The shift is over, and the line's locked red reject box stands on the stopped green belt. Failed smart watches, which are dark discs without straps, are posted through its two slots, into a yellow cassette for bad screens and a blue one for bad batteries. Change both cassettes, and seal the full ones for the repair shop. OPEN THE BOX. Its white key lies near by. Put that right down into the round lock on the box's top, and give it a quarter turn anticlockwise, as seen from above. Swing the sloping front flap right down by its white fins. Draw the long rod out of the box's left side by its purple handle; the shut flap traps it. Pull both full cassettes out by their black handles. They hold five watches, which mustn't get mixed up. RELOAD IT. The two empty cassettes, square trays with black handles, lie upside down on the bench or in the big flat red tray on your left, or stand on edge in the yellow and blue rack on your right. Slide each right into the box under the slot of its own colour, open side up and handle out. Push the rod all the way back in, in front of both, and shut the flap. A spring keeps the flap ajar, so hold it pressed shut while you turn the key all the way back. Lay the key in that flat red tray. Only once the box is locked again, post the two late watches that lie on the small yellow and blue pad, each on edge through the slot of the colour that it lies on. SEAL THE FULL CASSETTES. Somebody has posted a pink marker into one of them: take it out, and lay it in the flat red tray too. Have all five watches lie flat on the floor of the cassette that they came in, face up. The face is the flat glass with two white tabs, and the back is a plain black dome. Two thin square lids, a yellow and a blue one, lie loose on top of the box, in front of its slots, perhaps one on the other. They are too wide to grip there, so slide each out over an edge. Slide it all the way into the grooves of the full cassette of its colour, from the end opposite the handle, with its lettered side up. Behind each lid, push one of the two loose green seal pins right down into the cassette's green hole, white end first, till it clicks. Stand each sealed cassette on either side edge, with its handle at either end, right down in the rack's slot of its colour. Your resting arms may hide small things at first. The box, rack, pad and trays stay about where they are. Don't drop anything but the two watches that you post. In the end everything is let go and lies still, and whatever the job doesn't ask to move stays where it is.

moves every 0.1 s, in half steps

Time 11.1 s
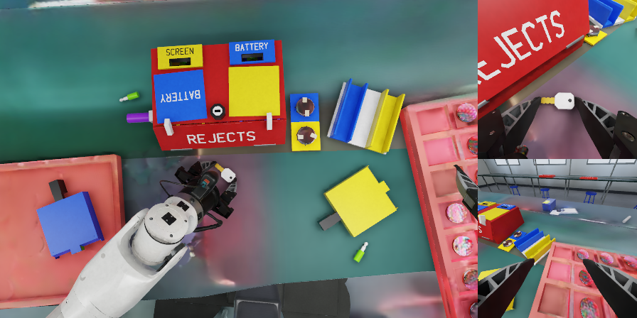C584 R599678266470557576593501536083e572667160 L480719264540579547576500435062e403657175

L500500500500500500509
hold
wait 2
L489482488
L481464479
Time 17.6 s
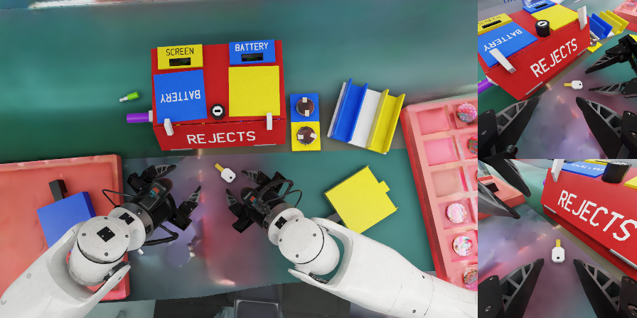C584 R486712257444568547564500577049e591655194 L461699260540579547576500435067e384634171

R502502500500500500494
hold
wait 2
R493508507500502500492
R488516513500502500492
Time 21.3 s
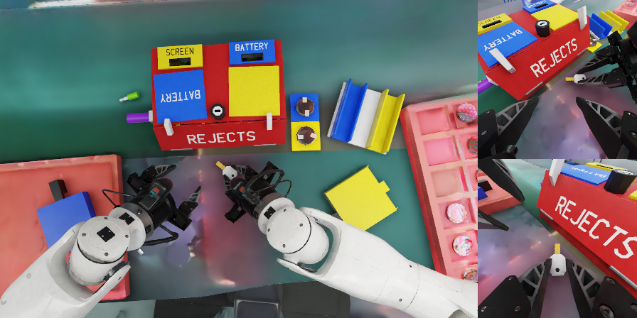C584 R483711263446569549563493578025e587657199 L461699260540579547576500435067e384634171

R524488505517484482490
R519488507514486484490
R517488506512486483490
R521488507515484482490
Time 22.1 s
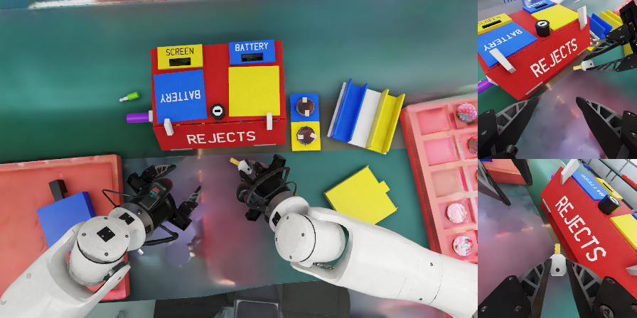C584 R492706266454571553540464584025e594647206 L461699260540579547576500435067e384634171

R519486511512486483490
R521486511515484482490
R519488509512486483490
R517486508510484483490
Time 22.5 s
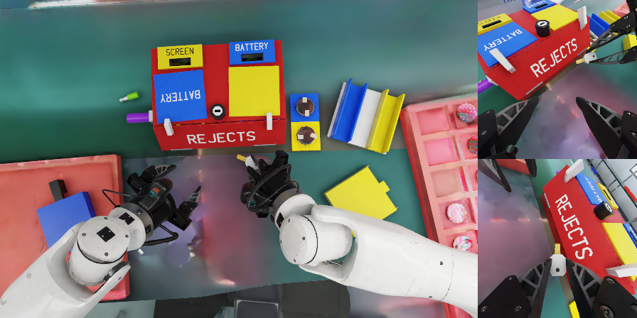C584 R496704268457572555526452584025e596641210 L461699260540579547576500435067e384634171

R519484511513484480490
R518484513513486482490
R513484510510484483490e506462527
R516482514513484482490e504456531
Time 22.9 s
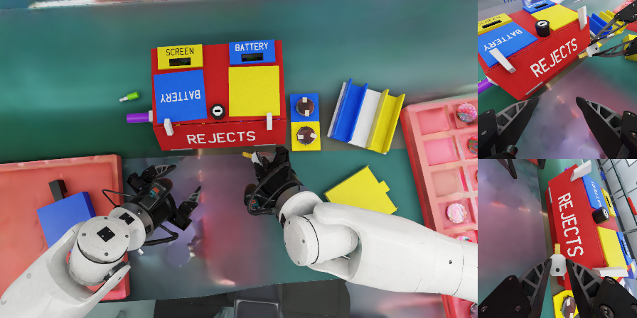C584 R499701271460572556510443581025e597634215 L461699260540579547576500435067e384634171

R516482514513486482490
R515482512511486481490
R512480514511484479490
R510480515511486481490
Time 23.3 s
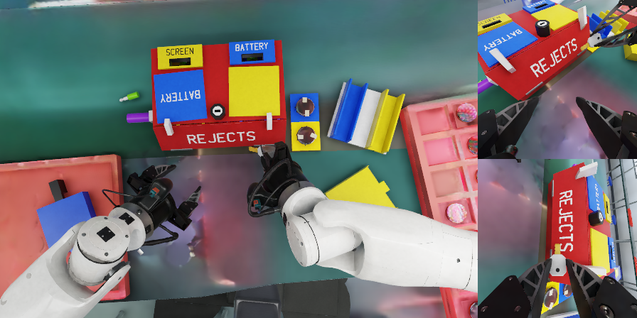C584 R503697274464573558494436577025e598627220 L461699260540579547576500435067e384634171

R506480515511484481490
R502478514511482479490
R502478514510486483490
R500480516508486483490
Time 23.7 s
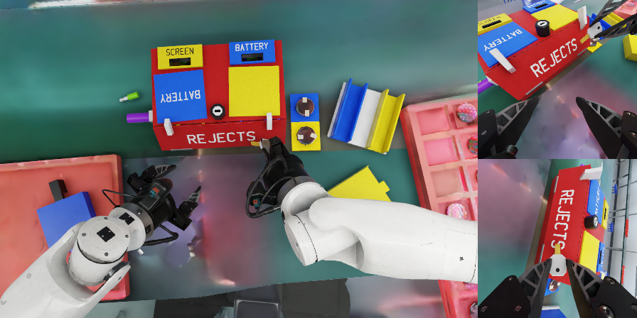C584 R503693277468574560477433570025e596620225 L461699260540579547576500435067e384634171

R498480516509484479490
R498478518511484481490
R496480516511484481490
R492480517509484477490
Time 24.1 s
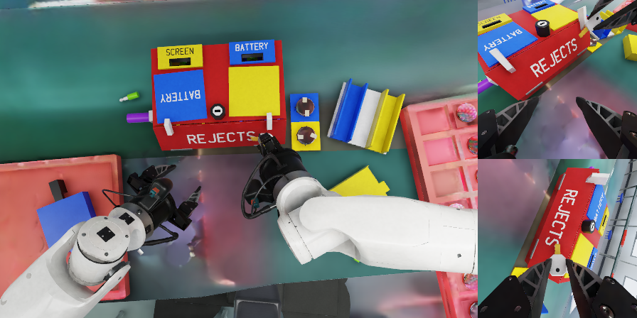C584 R503689279471574561460433563025e592612230 L461699260540579547576500435067e384634171

R490480517509486479490
R489480519509486481490
R490482517509484479490
R486482514509484481490
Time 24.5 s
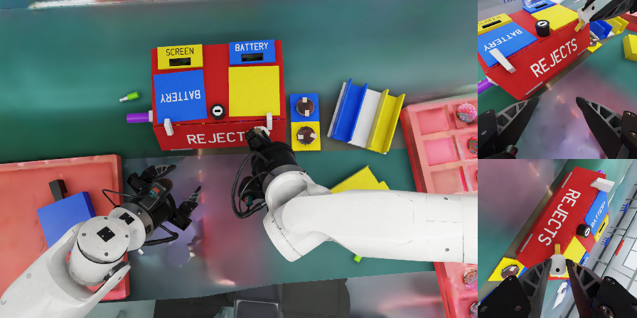C584 R500685282475574562444436553025e586604236 L461699260540579547576500435067e384634171

R486484514507486479490
R484484516507484477490
R484482516509484481490
R486484514509486481490
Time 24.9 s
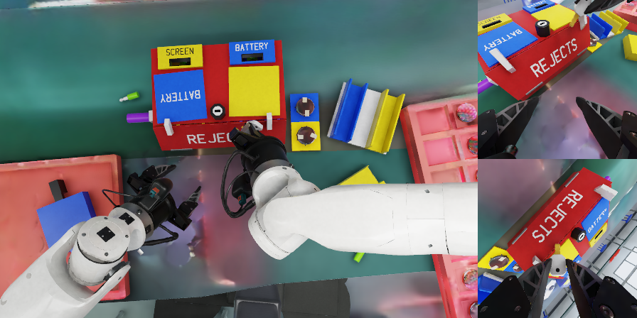C584 R497682285479574563430443544025e578596240 L461699260540579547576500435067e384634171

R482486514507484477490
R482484514507484479490
R484484514507486481490
R482486514507484479490
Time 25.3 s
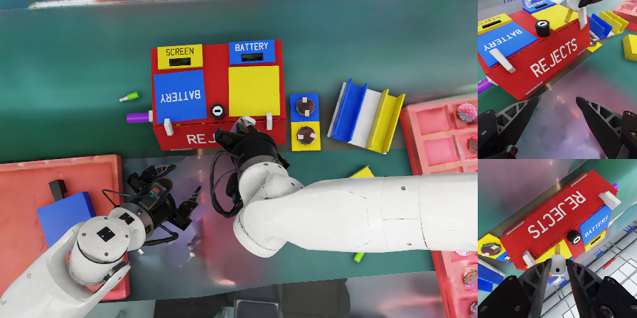C584 R493679287483575564418453533025e569589243 L461699260540579547576500435067e384634171

R480486513507486479490
R482486514507486479490
R478486513505484476490
R482486514505486478490
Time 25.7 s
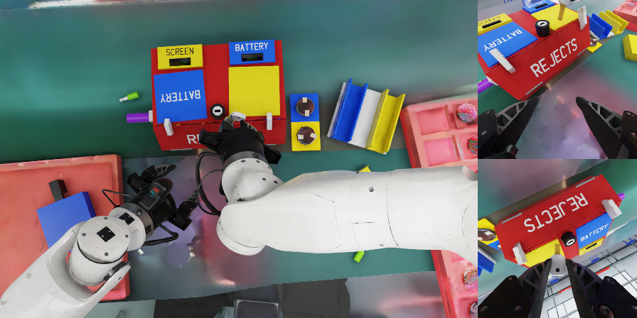C584 R489677289487575565409465522025e559583243 L461699260540579547576500435067e384634171

R480486513507486481490
R482488512505486478490
R480488511505486478490
R482488512504486482490
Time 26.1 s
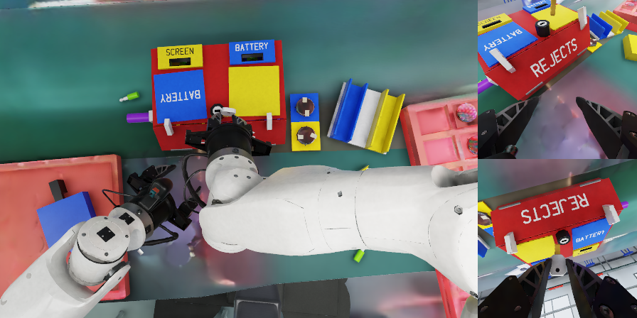C584 R484674290491574566403478511025e551578243 L461699260540579547576500435067e384634171

R485490510504488484490
R487492510504490484490
R487492508504490484490
R491494507501494490490
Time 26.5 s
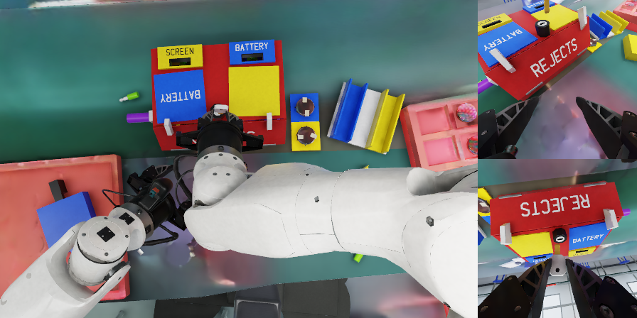C584 R481673292493574567401488504025e545576242 L461699260540579547576500435067e384634171

R491496507501494490490
R491500507502494488490
R489500505504494488490
R493500505503494490490
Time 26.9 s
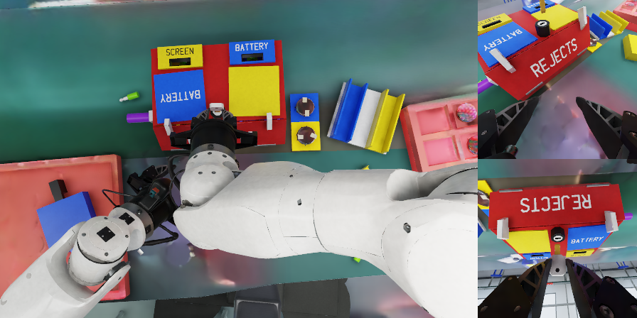C584 R479673292496574568400495499025e541575241 L461699260540579547576500435067e384634171

R491500505501494492490
R493500507501494492490
R495498505501496494490
R499502504
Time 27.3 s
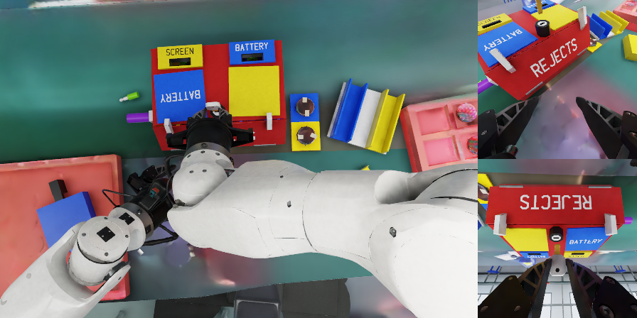C584 R478673293496573568400499496025e539575241 L461699260540579547576500435067e384634171

R502506502
R502512500
R502514500
R500512500
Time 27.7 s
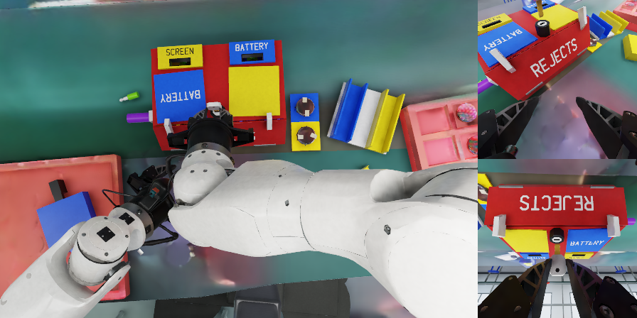C584 R478675293497573568400499496025e538576241 L461699260540579547576500435067e384634171

R500512500
R500510500
R500508500
hold
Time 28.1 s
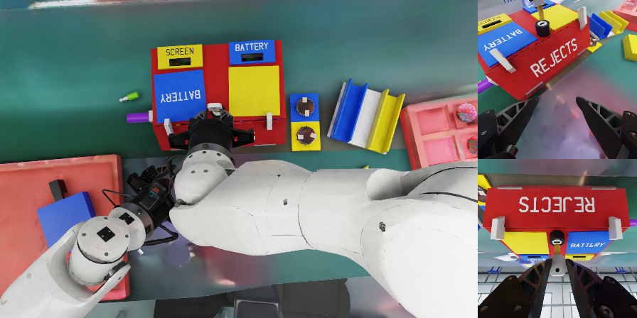C584 R478676293497573568400499496025e538577242 L461699260540579547576500435067e384634171

hold
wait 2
R499502504
R501504506496500499490
R501508504
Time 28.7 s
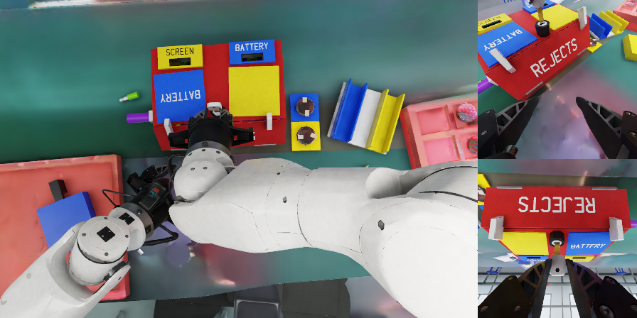C584 R478677294497574567400500495025e538577242 L461699260540579547576500435067e384634171

R502508502
R500510498
R500512500
R500508500
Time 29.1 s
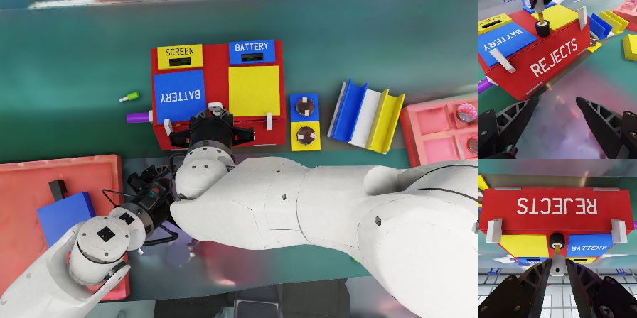C584 R478679294497575567400500496025e538578242 L461699260540579547576500435067e384634171

hold
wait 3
R500504500
R500508500
R500510500
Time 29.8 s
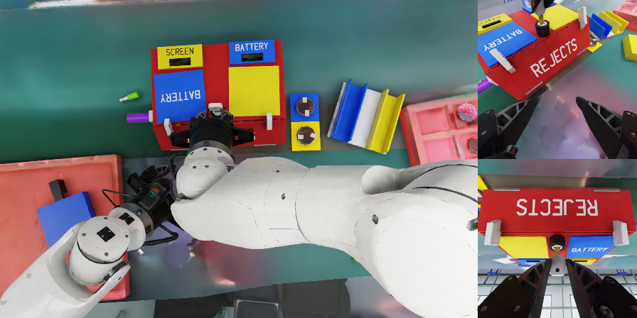C584 R478680294497575567400500496025e537579242 L461699260540579547576500435067e384634171

R500510500
R500508500
R500508500
R500510500
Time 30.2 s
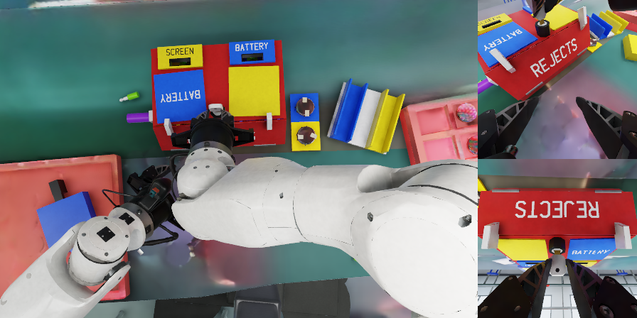C584 R478681294497575567400500496025e537580243 L461699260540579547576500435067e384634171

R500510500
R500510500
R500508500
R500504498
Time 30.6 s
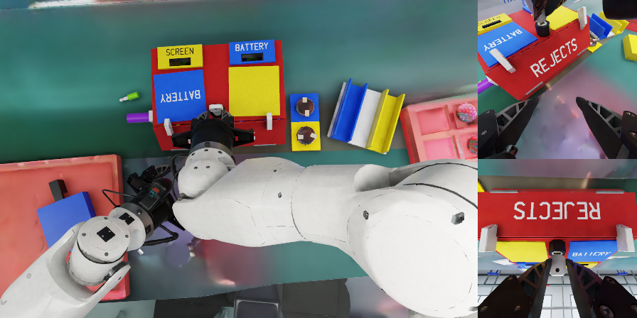C584 R478682294497574567400500496025e537581243 L461699260540579547576500435067e384634171

R500504498
R500504498
R500504498
R500504498
R500504498
R500504498
R500504498
R500504498
R500504498
R500504498
R500504498
R500504498
R500504498498490500490
R500504498498480500490
R500502498500470500490
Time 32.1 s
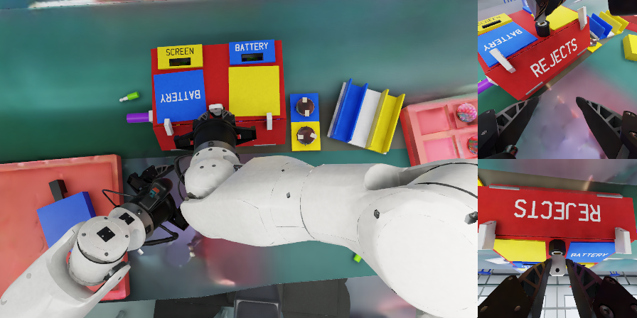C584 R478682294491574566401500486025e539579243 L461699260540579547576500435067e384634171

R500502498500462500490
R502502498498460500490
R502502500498460500490
R502502500500460500490
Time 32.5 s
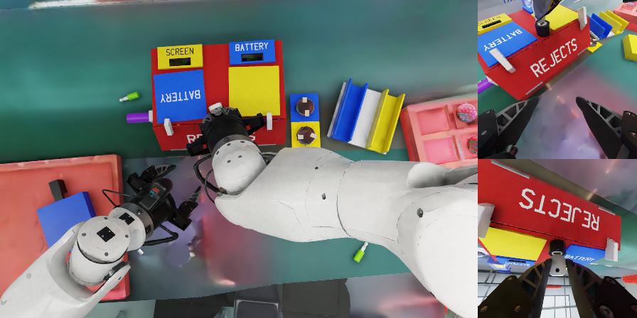C584 R478683294472575561409500458025e546576242 L461699260540579547576500435067e384634171

R502502500500460500490
R502502500500462500490
R504502501500462500490
R504502501500462500490
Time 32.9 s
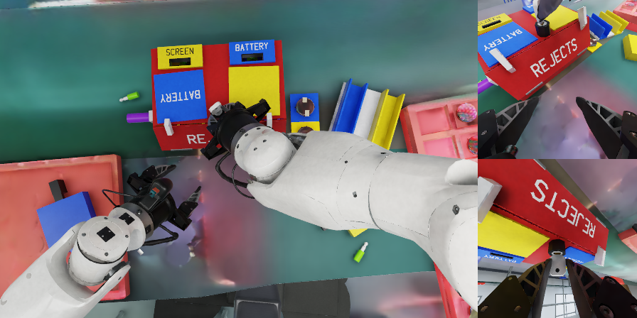C584 R478683294456574550425500434025e551573241 L461699260540579547576500435067e384634171

R504502503498462498490
R504502503498462498490
R504502503500462500490
R504502503500462500490
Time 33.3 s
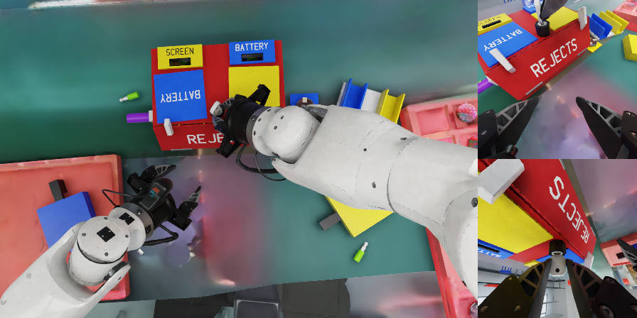C584 R478683294443575535448500415025e553573241 L461699260540579547576500435067e384634171

R504502503500462500490
R503502504500462500490
R503502504500462500490
R501502504500462498490
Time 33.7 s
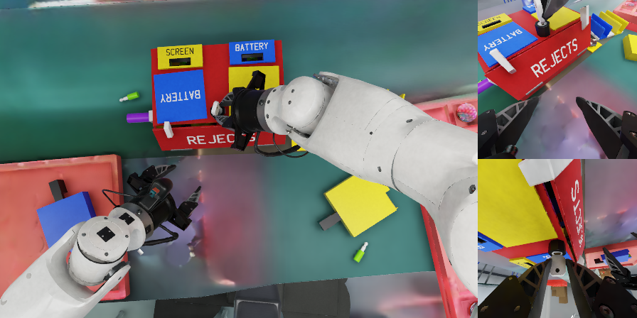C584 R478683293435575517475500403025e553577242 L461699260540579547576500435067e384634171

R501502504500462498490
R501502504500462500490
R501502504500462500490
R501502506502468500490
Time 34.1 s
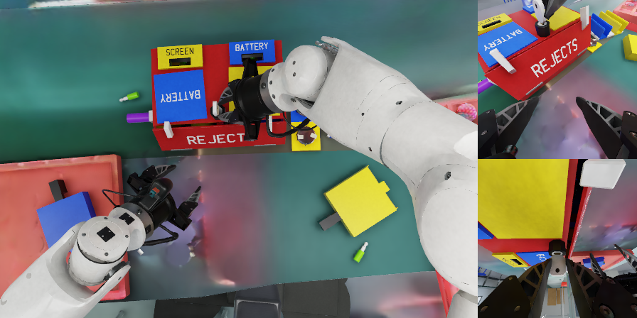C584 R478683293434575498503500400025e550582244 L461699260540579547576500435067e384634171

R501502506502472500490
R501502506500480500490
R499502506500488500490
R499500504502502500490
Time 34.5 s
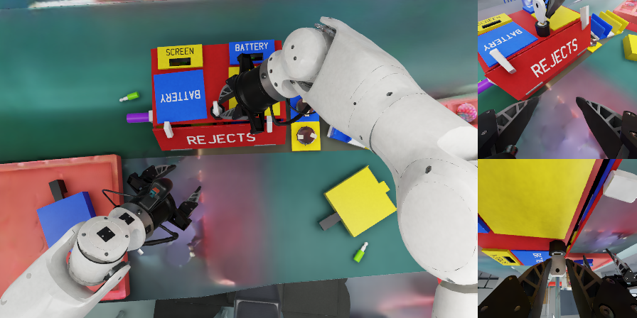C584 R478683293434575489516499401025e548587245 L461699260540579547576500435067e384634171

R499500504502512500490
R499500504502514500490
R499500504500512500490
R499500504500506500490
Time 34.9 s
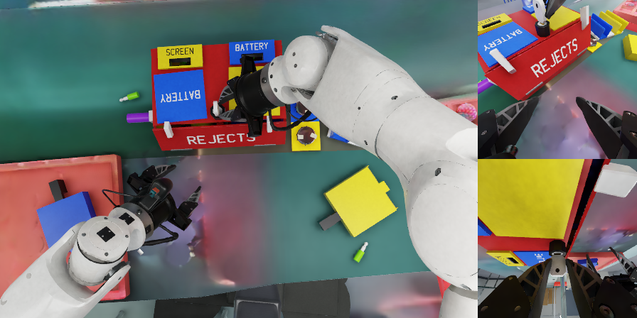C584 R478683293434575494509499400025e549584245 L461699260540579547576500435067e385635171

R499500504
R499500504
R499500504
R499500504
R499500504
R499500504
R499500504
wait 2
L497494510498494502469
L494488517498486502469
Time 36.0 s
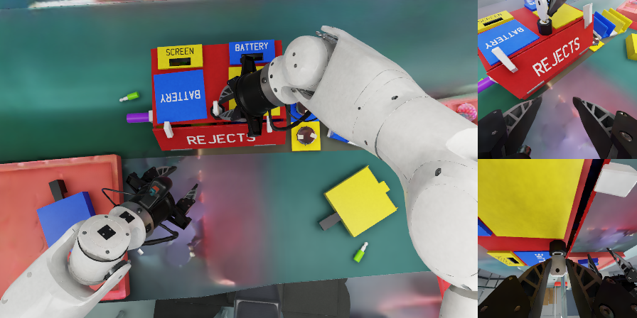C584 R478683294434575494509500400025e549584245 L460698261538580547578500438047e386637172

L494474529498474502481
L491468535496466501500e539560513
L494462542496464499500e534548531
L491466539498466502500
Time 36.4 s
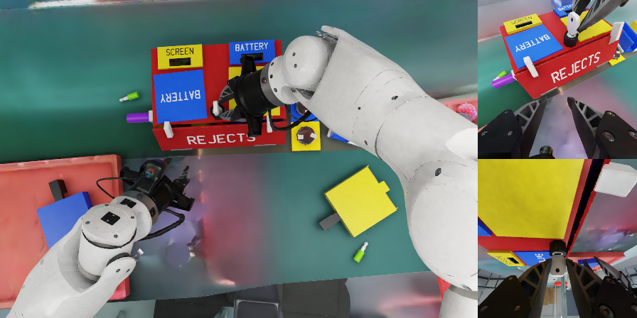C584 R478683294434575494509500400025e549584245 L457693268524582552591499459036e393647175

L493466539500466502500
L493468539498464500500e536536547
L491468539500464500500e533528553
L488468541502464502500
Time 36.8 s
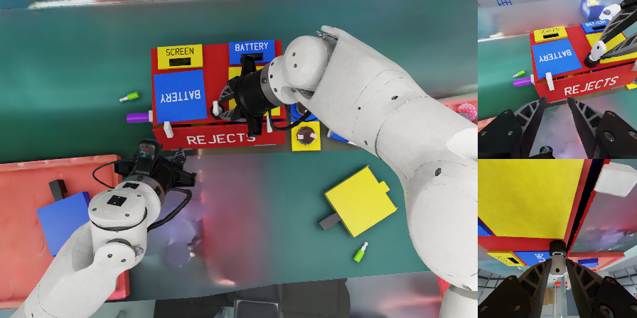C584 R478683294434575494509500400025e549584245 L454686275508583556599500485036e400654184

L493472535502468500500
L494476529502474498500e509496550
L495484522502482500500e488480543
L492488517502488502500
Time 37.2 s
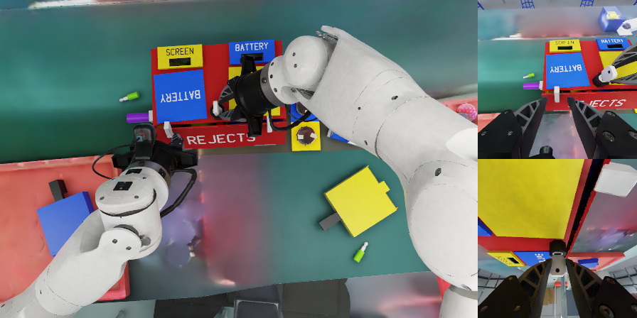C584 R478683294434575494509500400025e549584245 L453682281499582558600500502036e403655193

L497496508500494500500
Le495492507
Le493492505
hold
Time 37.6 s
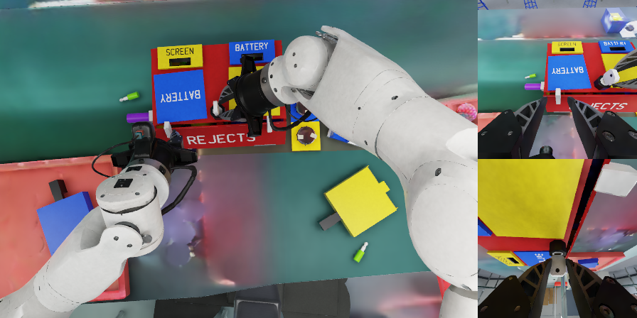C584 R478683294434575494509500400025e549584245 L453681281498582558600500504036e402654194

hold
hold
R500500502502502500518 L501510506500500500491
R500500502502502500518 L502518512500500500492
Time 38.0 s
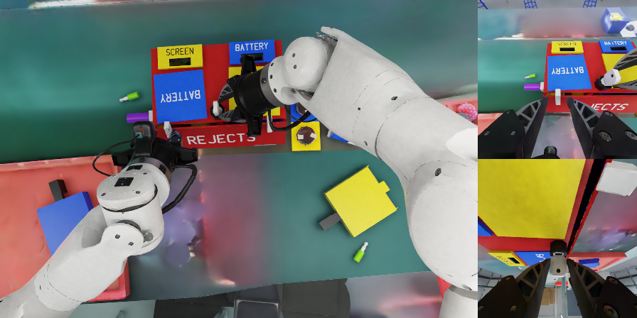C584 R478683294433575495508500400034e549584245 L453683282498582558600500504031e402654195

R500498500500500500512 L501520510498498500495e484480516
R506492499 L501518510e477472519
R508490501 L496514514
R510488501 L498514512
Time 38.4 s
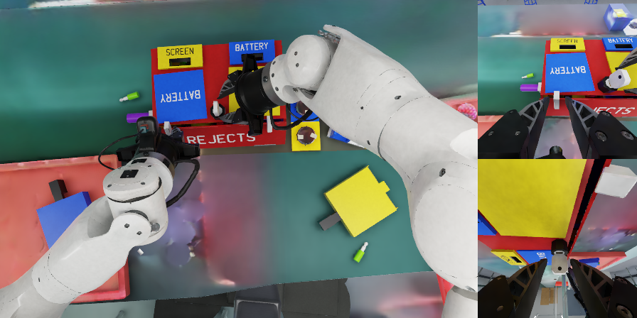C584 R479682294433574495508500400041e550583245 L453686284497582557600500505028e400651197

R508492499 L499512510
R510490499 L501512508e487482510
R510490497 L501510508e484478512
R510490499 L495508507
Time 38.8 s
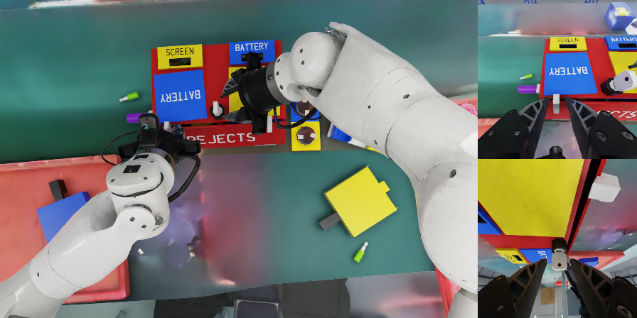C584 R480680294433575495508500400041e551582244 L453688286498582557600500504028e399649199

R508492499 L497508506
R508492499 L497504504500500500478
R508492499 L498502502500500500478
R508492499 L498500502502500500489
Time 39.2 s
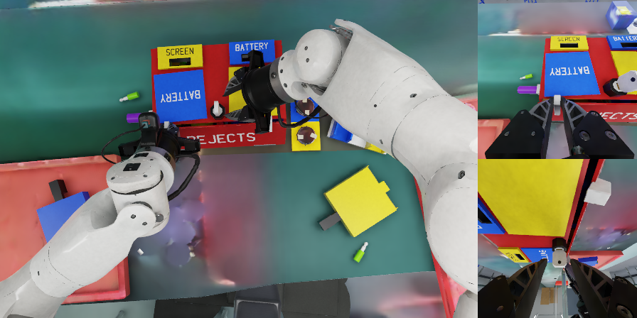C584 R482678295433575495508500400041e552581244 L453689287497582557600500505010e398648199

R508492499 Le489486507
R508490497 Le489484509
R504494497
R504494499 L500500500500500500504
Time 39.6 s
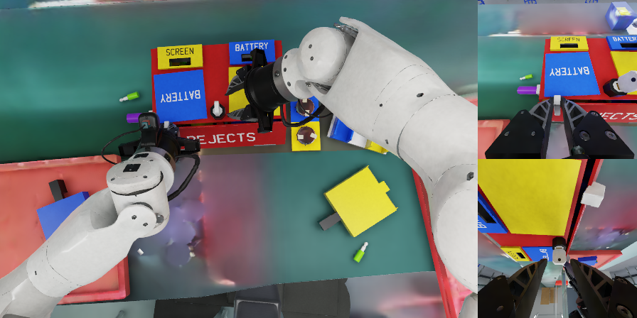C584 R483677295433575495508500400041e553580243 L453689287497582557600500504010e397647200

R506494499
R508492499
R508492499
R508492499 Le491484509
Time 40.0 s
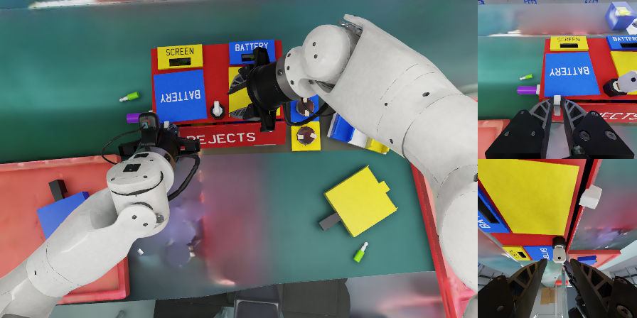C584 R484676295433575495508500400041e553579243 L453689287497582557600500505010e397646200

R506494499 Le488482511
R503498496
hold
hold
